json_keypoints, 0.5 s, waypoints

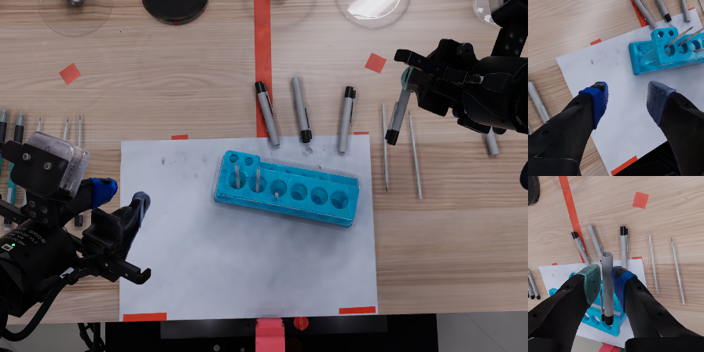R 321 -147 134, 35 39 -85, -21 -85 -48, 9. L 218 133 136, 50 -48 -72, -42 -86 28, 30. Camera 157 8 698, 13 -1 -99, -3 -100 0
{"right": {"points": [279.3, -194.4, 236.6, 324.2, -135.0, 141.3, 318.0, -159.6, 127.5]}, "left": {"points": [158.3, 190.4, 222.4, 207.9, 111.5, 142.8, 228.7, 154.4, 128.7]}}

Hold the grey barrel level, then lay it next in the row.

{"right": {"points": [240.9, -131.9, 241.3, 307.5, -62.6, 168.7, 301.4, -74.9, 154.2]}, "left": {"points": [182.7, 164.8, 259.3, 205.9, 65.4, 191.4, 236.4, 99.1, 170.8]}}
